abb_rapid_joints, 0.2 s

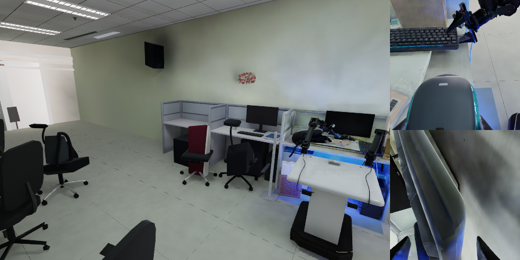R joints -21 115 29 64 -46 85, 402 -336 58, 86 41 -29, -34 5 -94, 58. L joints -16 117 105 -48 60 60, 413 27 232, -3 -90 -44, -100 3 -1, 59. Camera -2638 73 901, 79 56 -24, 58 -82 0
T_ROB_R: MoveAbsJ [-21.0,115.0,29.4,63.6,-45.9,84.5], vmax, fine, tool0;
T_ROB_R: g_MoveTo 57.8;
T_ROB_L: MoveAbsJ [-16.5,116.8,104.8,-48.4,59.8,60.3], vmax, fine, tool0;
T_ROB_L: g_MoveTo 58.9;

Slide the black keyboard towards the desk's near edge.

T_ROB_R: MoveAbsJ [-20.2,117.0,30.4,67.4,-44.5,86.3], vmax, fine, tool0;
T_ROB_R: g_MoveTo 57.6;
T_ROB_L: g_MoveTo 18.1;
